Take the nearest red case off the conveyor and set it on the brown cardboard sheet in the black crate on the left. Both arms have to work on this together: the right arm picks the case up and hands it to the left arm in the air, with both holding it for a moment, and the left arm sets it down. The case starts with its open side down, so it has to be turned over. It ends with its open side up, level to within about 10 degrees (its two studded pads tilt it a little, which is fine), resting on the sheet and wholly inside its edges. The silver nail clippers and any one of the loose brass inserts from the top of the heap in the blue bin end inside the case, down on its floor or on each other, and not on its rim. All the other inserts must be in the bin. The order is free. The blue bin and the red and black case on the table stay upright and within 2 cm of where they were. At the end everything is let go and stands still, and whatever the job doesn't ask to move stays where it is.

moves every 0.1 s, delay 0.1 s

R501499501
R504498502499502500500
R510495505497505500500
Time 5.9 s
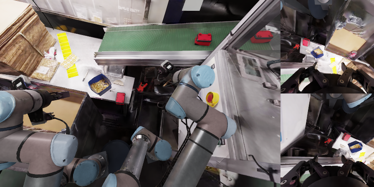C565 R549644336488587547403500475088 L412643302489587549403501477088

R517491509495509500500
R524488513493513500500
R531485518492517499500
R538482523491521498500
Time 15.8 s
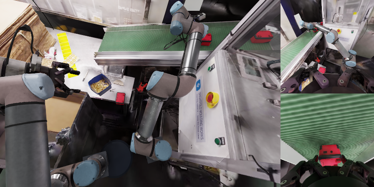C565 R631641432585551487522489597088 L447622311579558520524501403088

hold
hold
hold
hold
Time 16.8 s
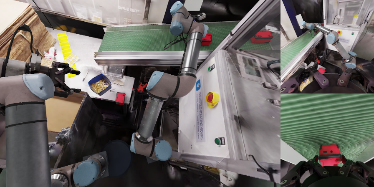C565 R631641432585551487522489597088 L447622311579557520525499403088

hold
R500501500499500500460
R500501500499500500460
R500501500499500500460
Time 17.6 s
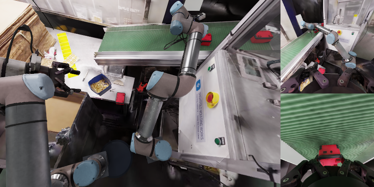C565 R631641432585550486522489597080 L447622311579557520525499403088

R494487495500494500490
R489474491500487500490
R481462485500481502490
R475452480499477503490
R468451474497476507490
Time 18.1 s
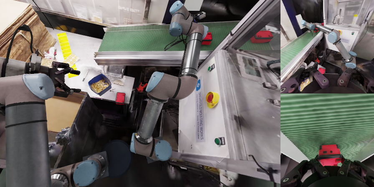C565 R629637431586551493513491599080 L447622311579557520525499403088

R462454470495476510490
R457457467493476513490
R454459465491476515490
R453460464490476516490
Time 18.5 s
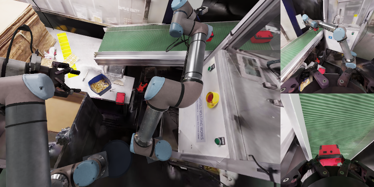C565 R620626423580559509492496600080 L447622311579557520525499403088

R452461464489476516490
R452462463489476516490
R451462463489477516490
R451461463490477517490
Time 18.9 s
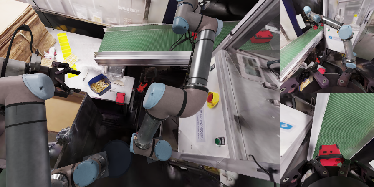C565 R610618416570569517475503597080 L447622311579557520525499403088

R452460463490477517490
R452460462490477517490
R452460462490477517490
R452461462489477517490
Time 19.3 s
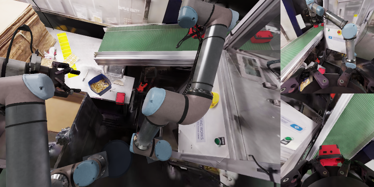C565 R598610407556580522456506589080 L447622311579557520525499403088

R452461462489477517490
R464469470492483512490
R475479479495488508490
R486489488497493505490
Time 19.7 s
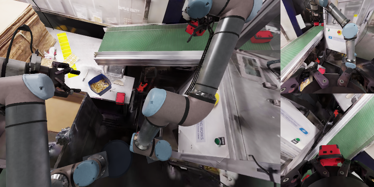C565 R587601399540589523440507579080 L447622311579557520525499403088

R494493494499497502490
R498496497
R500497498
R500498499
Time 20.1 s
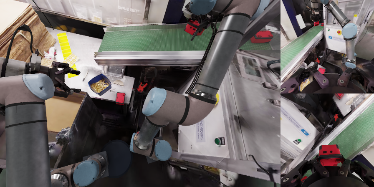C565 R584599397537590523436507577080 L447622311579557520525499403088

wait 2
R496501499501500501490
R485505497501500504490
R467511494502500510490
R444519490502501516490
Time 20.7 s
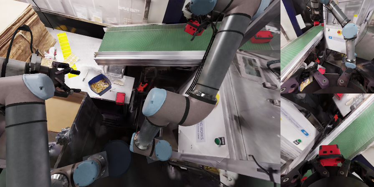C565 R583599396536591523436506577080 L447622311579557520525499403088

R419526484502502523490
R396533475501503529490
R376537464500504535490
R399529469499504528490
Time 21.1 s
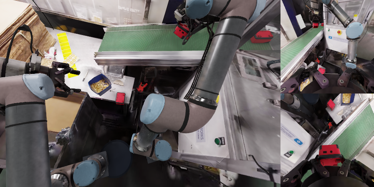C565 R566605393520595524437494578080 L447622311579557520525499403088

R388530459497505532490
R378530447494506535490
R401524455495505529490
R387525442492507533490
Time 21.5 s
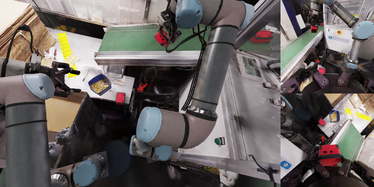C565 R539613383494597522444479580080 L447622311579557520525499403088

R378524430488508537490
R402519441490507530490
R393518428486508533490
R389516418483509535490
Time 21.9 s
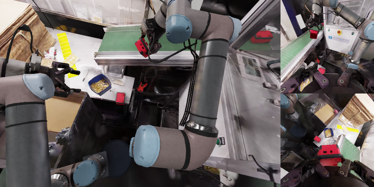C565 R510619367466593514458471586080 L447622311579557520525499403088

R412512433485507528490
R408511423482507530490
R410509416479507531490
R409508409476508532490
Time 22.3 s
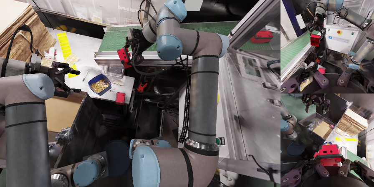C565 R489622351446584506469474592080 L447622311579557520525499403088

R413506406474508532490
R423504411474507530490
R437503421475506526490
R451502435479505521490
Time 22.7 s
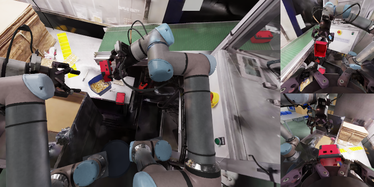C565 R469623329426567495481487597080 L447622311579557520525499403088

R466501452484503515490
R479501469490502509490
R488501482494501505490
R494501490497500503490
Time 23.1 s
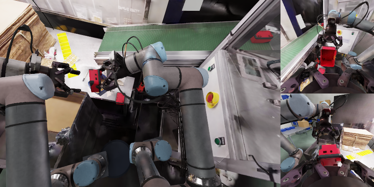C565 R459623315417554488485499599080 L447622311579557520525499403088

R497501495
R498501497
R499501498
hold
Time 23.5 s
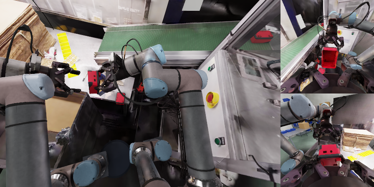C565 R458623314416553487485500599080 L447622311579557520525499403088

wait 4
L507506502
L523519506501502502500
L539531508501503503500
L543533508502503503500
L535527505501502502500
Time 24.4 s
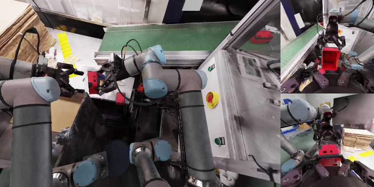C565 R458624314416553487485501599080 L453627313579559519523500403088

L523518503
L513510501
L506505500
L503502500
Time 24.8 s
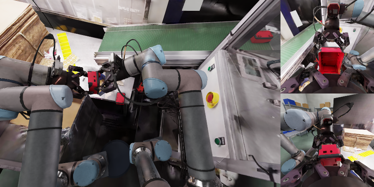C565 R458624314416553487485500599080 L458631313578559518522501402088

hold
hold
hold
hold
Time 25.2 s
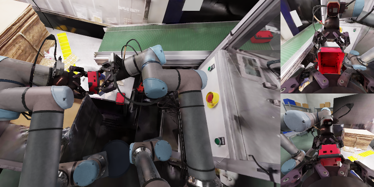C565 R458624314416553487485500599080 L459631313578559518522501402088

hold
L500500500500500500460
L500500500500500500460
L500500500500500500460
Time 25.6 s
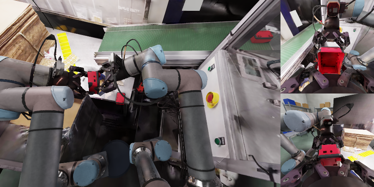C565 R458624314416553487485500599080 L459631313578559518522501402088

hold
L500500500500500500460
L500500500500500500460
L500500500500500500460
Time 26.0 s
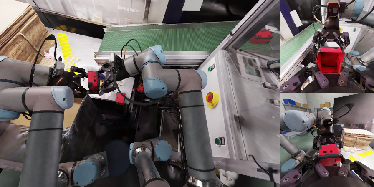C565 R458624314416553487485500599080 L459631313578559518522501402076

L500500500500500500460
hold
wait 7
R499500500500500500514
R499500500500500500509
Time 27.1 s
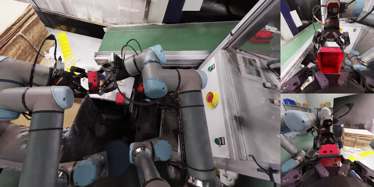C565 R458624314416553487485500599080 L459631313578559518522501402076

R499500500500500500509
R500500500500500500509
R500500500500500500509
hold
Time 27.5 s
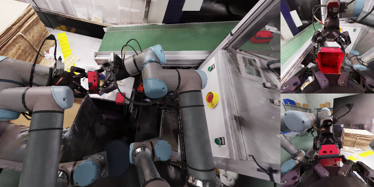C565 R458623314416553487485500599088 L459631313578559518522501402076

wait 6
R516488503
R532476505500500499500
R548466510502500494500
R558459512503500489500
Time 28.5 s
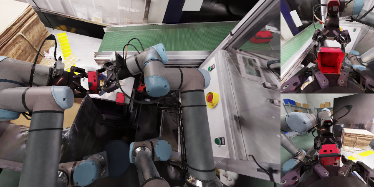C565 R461622315416553487485501599088 L459631313578559518522501402076

R564456514504500483500
R566455515505500479500
R568455516506500477500
R569455517506500475500
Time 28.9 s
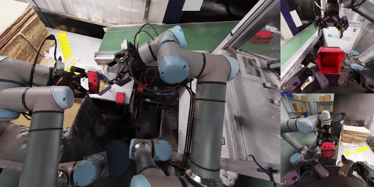C565 R476611318424563489485499599088 L459631313578559518522501402076

R569455518507500474500
R569455518507501474500
R570455518507501474500
R570455518507501474500
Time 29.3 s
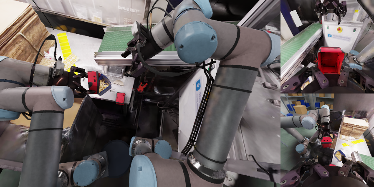C565 R494599323441580494484496599088 L459631313578559518522501402076

R553466514505500480500
R536477510503500486500
R521487506502500492500
R510494503501500496500
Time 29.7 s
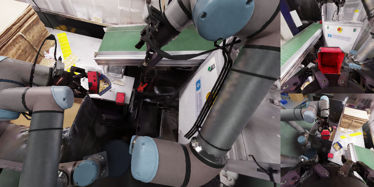C565 R506592326454589497484495599088 L459631313578559518522501402076

R505497502
R502499501
hold
hold
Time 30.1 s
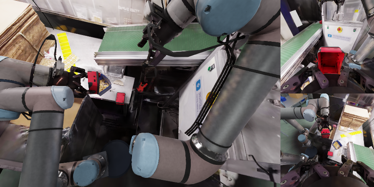C565 R507591327456590498484495599088 L459631313578559518522501402076

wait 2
L497504502
L490515508500499504490
L477534516501498509490
L461557526501496515490
L443580534501495521490
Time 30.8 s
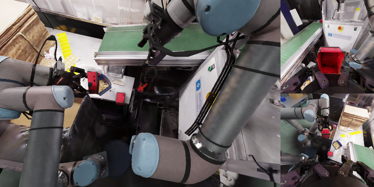C565 R507591327456590497484495599088 L456634315576562519523502403076

L425601539500494526490
L437584531500495522490
L423596531499494525490
L408607528498493529490
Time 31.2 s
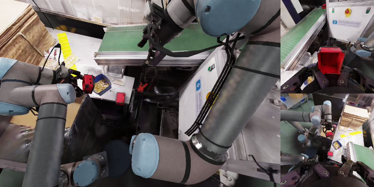C565 R507591327456590498484495599088 L440657324561576523526507404076

L424587521498494524490
L407600517497494529490
L429574510497495521490
L411588506496495527490
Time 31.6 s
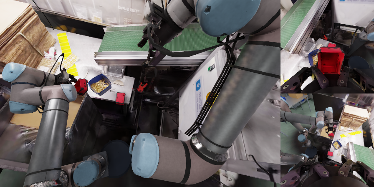C565 R507591327456590498484495599088 L422677329544587524529511405076

L393600498494494531490
L411582496495495526490
L396590487493494530490
L387591476492493532490
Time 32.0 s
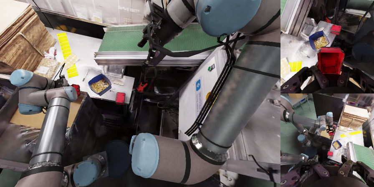C565 R507591327456590498484495599088 L400699329522595522530514406076

L409572478493494526490
L401574468491494529490
L399571458490493530490
L420555464491495524490
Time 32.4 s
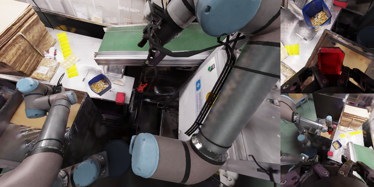C565 R507591327456590498484495599088 L376718324498599516532516406076

L418553456490494525490
L421548451489494525490
L422545446489494525490
L428539446489495523490
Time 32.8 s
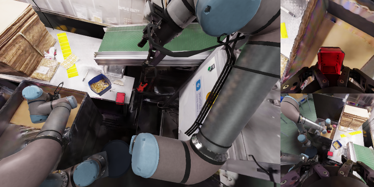C565 R507591327456590498484495599088 L356732314476597507533515407076

L440531451490495520490
L457521462492496515490
L472513474495498509490
L484508485497499505490
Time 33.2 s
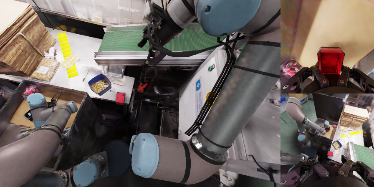C565 R507591327456590498484495599088 L340740301459591497534513407076

L492504492498499503490
L496503496
L498502498
L499501499
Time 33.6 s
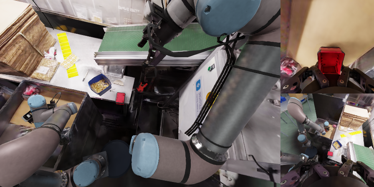C565 R507591327456590498484495599088 L338741299457590495535512407076

hold
hold
hold
hold
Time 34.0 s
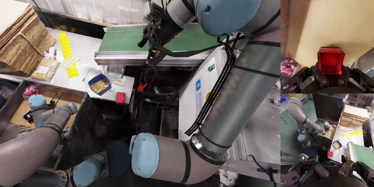C565 R507591327456590498484495599088 L338741299456590495535512407076

L500501500
L500502500
L500503500
L500504500
L500503500
L500503500
L500503500
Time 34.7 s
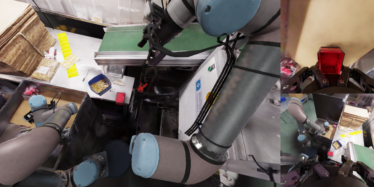C565 R507591327456590498484495599088 L338742299456590495535512407076

L500503500
L500504500
L500503500
L500503500
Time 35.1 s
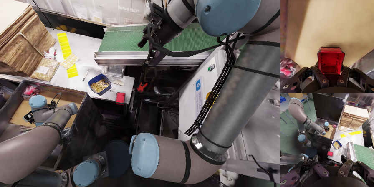C565 R507591327456590498484495599088 L338743299456590495535512407076

L500503500
L500503500
L500504500
L500504500
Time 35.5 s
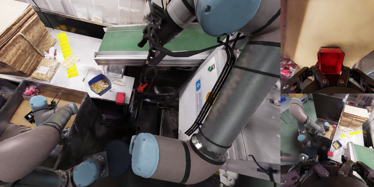C565 R507591327456590498484495599088 L338743299456590495535512407076

L500504500
L500503500
L500503500
L500503500
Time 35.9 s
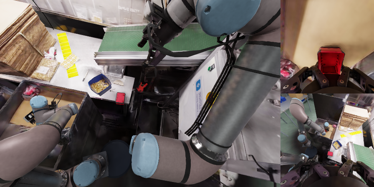C565 R507591327456590498484495599088 L338744299456590495535512407076

L500504500
L500504500
L500500500
L500500500
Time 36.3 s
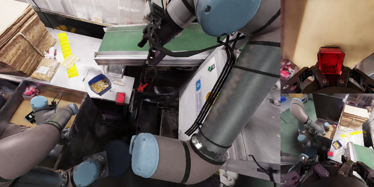C565 R507591327456590498484495599088 L338745300456590495535512407076

L500499499
L500498499
L500497499
L500496500
L499496500
L499496501
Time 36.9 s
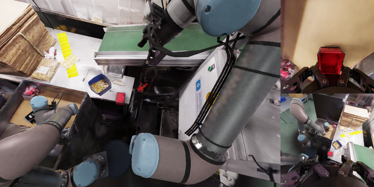C565 R507591327456590498484495599088 L338745299456590495535512407076

L499496501
L499497501
L499497501
L499497501
L499498501501500500514
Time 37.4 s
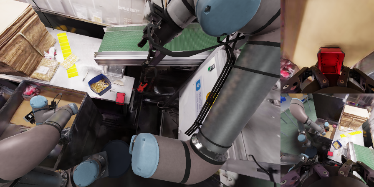C565 R507591327456590498484495599088 L338744299456590495535512407076

L499498501500500500512
L500499500500500500512
L500500500500500500512
L500500500500500500512
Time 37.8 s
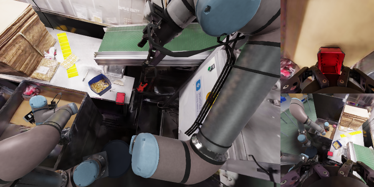C565 R507591327456590498484495599088 L337743300456590495535512407082

hold
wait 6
L509485501
L517469503
L530456512500500498500
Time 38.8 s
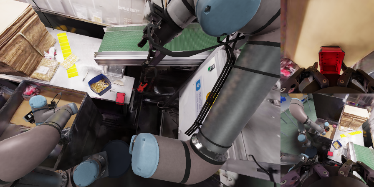C565 R507591327456590498484495599088 L338743300456590495535512407088

L539449520500500497500
L547446529500501495500
L552445536501501493500
L555445540501501492500
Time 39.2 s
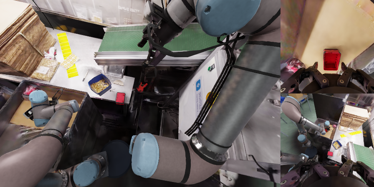C565 R507591327456590498484495599088 L346731304458591495535511407088

L557445542501501491500
L557445543501501491460
L558445544500501491460
L544458533500501493460
